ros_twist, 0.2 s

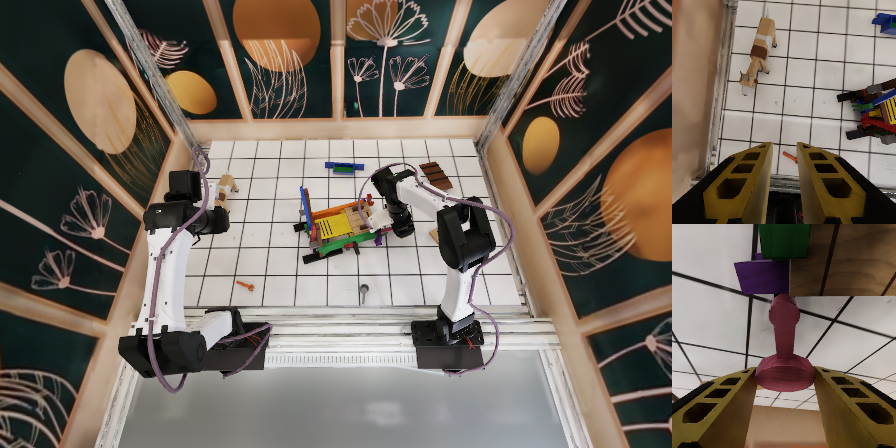R 332 -200 63, 8 -23 -97, 96 30 0, 51. L 248 327 237, 48 4 -88, 8 -100 0, 20. Camera -182 3 951, 51 1 -86, -1 -100 -1

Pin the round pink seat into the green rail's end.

right_twist: {linear: {x: -0.046, y: -0.019, z: 0.019}, angular: {x: -0.21, y: -0.02, z: -0.71}}
right_gripper: {position: 0.011}
left_twist: {linear: {x: 0.000, y: 0.000, z: 0.000}, angular: {x: 0.00, y: 0.00, z: 0.00}}
left_gripper: {position: 0.020}
